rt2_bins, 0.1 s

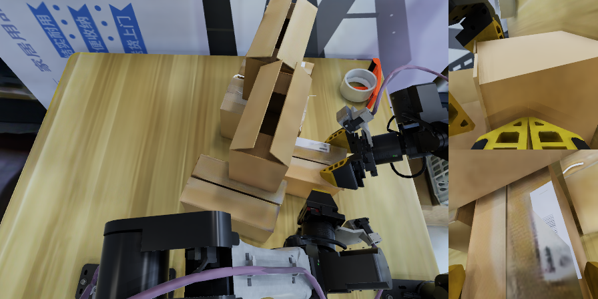R 256 -101 117, -1 86 -52, 84 -27 -47, 94. L 188 -79 94, 93 -17 -33, -32 8 -94, 0. Camera 9 98 639, 45 3 -89, 5 -100 -1

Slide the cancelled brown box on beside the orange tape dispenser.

0 126 123 128 128 127 127 0 127 122 128 128 128 128 254
